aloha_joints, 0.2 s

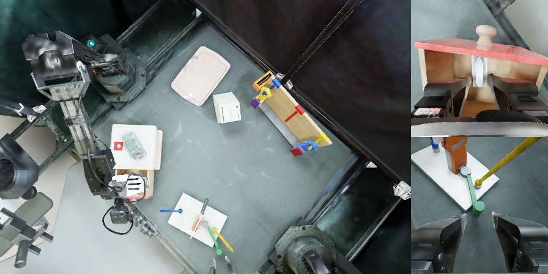R joints 73 11 35 -44 73 126, -207 -260 69, 48 54 -69, 83 -52 18, 34. L joints -37 18 13 5 57 1, -227 135 53, 5 -7 -100, -75 66 -9, 25. Camera -29 -15 885, 11 10 -99, 69 -72 0
[-0.639, 0.320, 0.226, 0.092, 1.000, 0.018, 0.41, 1.268, 0.189, 0.611, -0.760, 1.280, 2.203, 0.57]

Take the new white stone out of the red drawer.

[-0.636, 0.335, 0.235, 0.094, 0.975, 0.009, 0.41, 1.268, 0.189, 0.611, -0.760, 1.280, 2.203, 0.56]
